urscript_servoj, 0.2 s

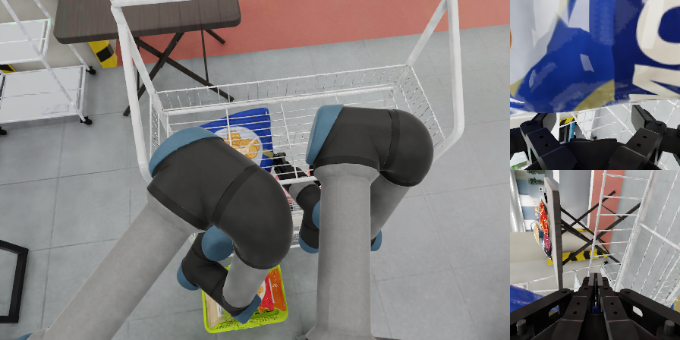R joints -194 -7 110 -256 -57 76, 614 -126 732, 86 35 -38, -36 -12 -93, 1. L joints -227 -15 121 -234 -43 45, 562 115 725, 82 20 -53, -51 -15 -85, 85. Camera 152 1 1651, 42 -7 -91, -15 -99 1
servoj([-3.3912, -0.1293, 1.9220, -4.4682, -0.9930, 1.3271]) # right
rq_move(251) # right
servoj([-3.9540, -0.2580, 2.1095, -4.0853, -0.7470, 0.7914]) # left
rq_move(1) # left

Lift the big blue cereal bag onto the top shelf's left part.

servoj([-3.3881, -0.1392, 1.9469, -4.4684, -0.9976, 1.3234]) # right
rq_move(254) # right
servoj([-3.9627, -0.2768, 2.1272, -4.0807, -0.7610, 0.7755]) # left
